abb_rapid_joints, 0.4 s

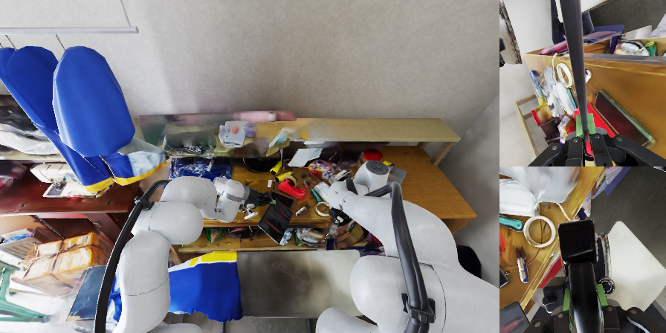R joints -41 -6 26 -136 2 141 34, 512 -407 232, 16 -7 -98, -75 -66 -8, 32. L joints 6 41 -27 -103 -69 139 -134, 630 -85 119, 8 -85 -52, 8 53 -85, 8. Camera -50 11 1087, 70 2 -72, 2 -100 -1
T_ROB_R: MoveAbsJ [-41.0,-5.9,26.4,-136.3,2.0,141.0,34.2], vmax, fine, tool0;
T_ROB_R: g_MoveTo 31.6;
T_ROB_L: MoveAbsJ [5.8,40.9,-27.4,-103.0,-68.6,139.3,-133.7], vmax, fine, tool0;
T_ROB_L: g_MoveTo 7.8;

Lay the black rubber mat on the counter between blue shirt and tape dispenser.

T_ROB_R: MoveAbsJ [-38.5,-1.6,30.0,-132.3,-1.4,141.0,38.3], vmax, fine, tool0;
T_ROB_R: g_MoveTo 0.0;
T_ROB_L: MoveAbsJ [7.0,44.5,-24.2,-96.8,-70.1,136.0,-131.0], vmax, fine, tool0;
T_ROB_L: g_MoveTo 0.2;
